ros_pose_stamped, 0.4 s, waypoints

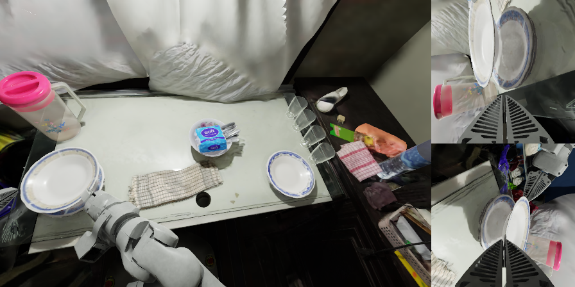R 422 147 129, 57 61 -55, 28 49 83, 3. L 467 373 92, 78 -37 -50, -45 21 -87, 3. Base. Camera 222 -117 729, 47 -21 -86, -18 -97 14
right_pose: {position: {x: 0.4222, y: 0.1466, z: 0.1292}, orientation: {x: 0.270, y: 0.839, z: 0.427, w: 0.203}}
right_gripper: {position: 0.0027}
left_pose: {position: {x: 0.4669, y: 0.3734, z: 0.0924}, orientation: {x: -0.463, y: 0.731, z: -0.423, w: 0.269}}
left_gripper: {position: 0.0028}
base: {forward: 0.0000, left: 0.0000, turn_left: 0.000}

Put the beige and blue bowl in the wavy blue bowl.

right_pose: {position: {x: 0.4147, y: 0.1422, z: 0.1367}, orientation: {x: 0.283, y: 0.826, z: 0.443, w: 0.202}}
right_gripper: {position: 0.0000}
left_pose: {position: {x: 0.4659, y: 0.3737, z: 0.0913}, orientation: {x: -0.463, y: 0.731, z: -0.423, w: 0.269}}
left_gripper: {position: 0.0034}
base: {forward: -0.0001, left: 0.0000, turn_left: 0.000}
